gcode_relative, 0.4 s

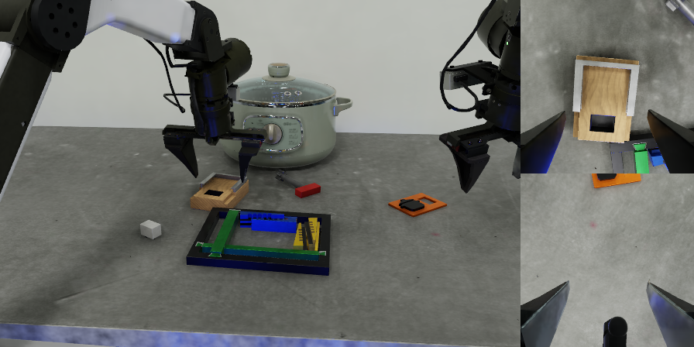R 300 -283 120, 25 1 -97, 42 -90 11, 78. L 443 103 54, 23 -4 -97, -15 -99 0, 79. Camera -338 -46 368, 93 9 -37, 10 -99 0

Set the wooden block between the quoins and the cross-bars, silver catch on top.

T1 G91 G1 X0.0 Y0.0 Z0.0 A0.0 B0.0 C0.0 S78.3
T2 G91 G1 X3.1 Y4.0 Z-3.6 A0.6 B-0.2 C-3.6 S79.9
